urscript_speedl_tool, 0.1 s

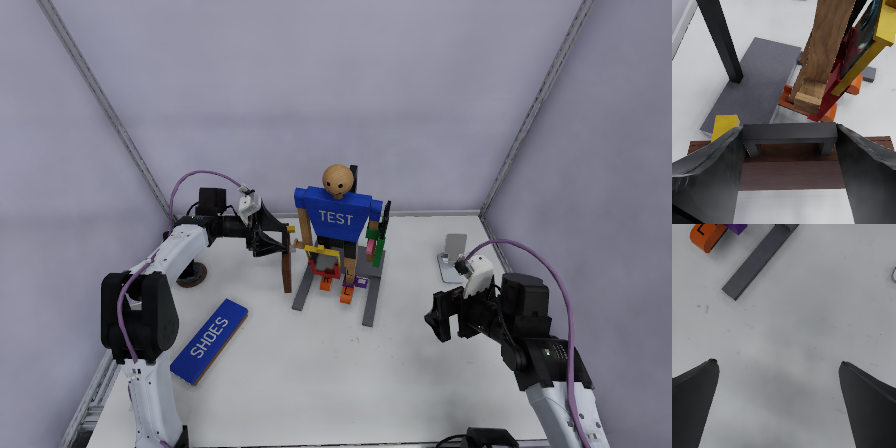R 237 615 335, -37 55 75, 91 6 40, 89. L -147 623 555, 98 15 12, 12 0 -99, 64. Camera 836, 0 72 69, 100 0 0

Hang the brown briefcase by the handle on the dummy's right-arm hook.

speedl(in_tool([-0.007, 0.011, -0.001, -0.04, -0.03, -0.05]), a=5) # right
rq_move(0) # right
speedl(in_tool([-0.007, -0.001, -0.001, 0.00, 0.00, 0.00]), a=5) # left
rq_move(191) # left
